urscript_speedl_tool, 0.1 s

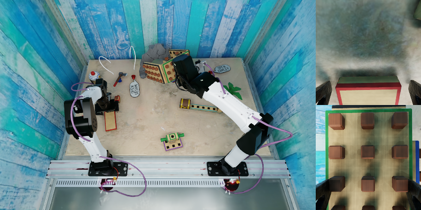R 89 629 559, -10 51 85, 29 83 -47, 77. L -314 928 480, 1 100 2, 98 -1 20, 87. Camera 943, -2 87 49, 100 2 0

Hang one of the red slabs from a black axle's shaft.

speedl(in_tool([0.000, 0.000, 0.000, 0.00, 0.00, 0.00]), a=5) # right
rq_move(153) # right
speedl(in_tool([0.008, 0.006, -0.004, 0.00, 0.00, 0.00]), a=5) # left
rq_move(9) # left
